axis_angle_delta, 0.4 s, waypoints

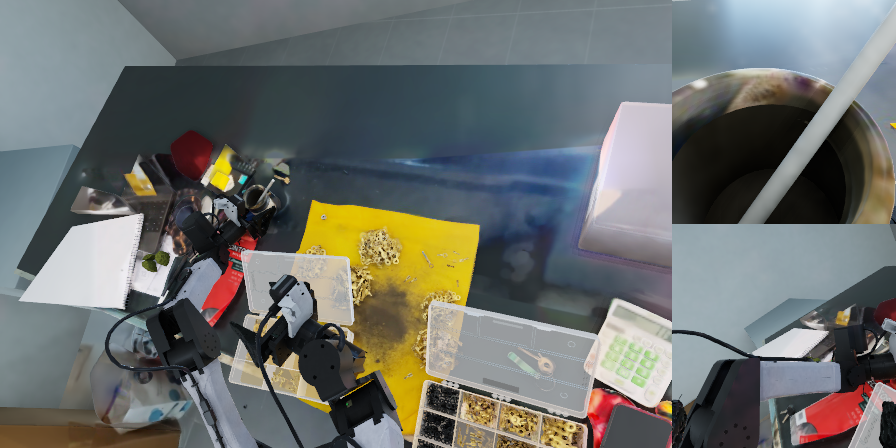R 319 231 313, 20 98 7, 84 -13 -52, 93. L 583 506 37, 89 -36 -28, -37 -93 1, 71. Camera 322 -140 875, 25 43 -87, 30 -89 -35

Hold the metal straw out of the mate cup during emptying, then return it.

right position: 0.0 0.0 0.1; rotation: 0.72 -0.70 0.00 0.3; gripper: 9.4
left position: 0.0 -0.8 -0.3; rotation: -0.33 -0.13 -0.93 2.7; gripper: 9.4
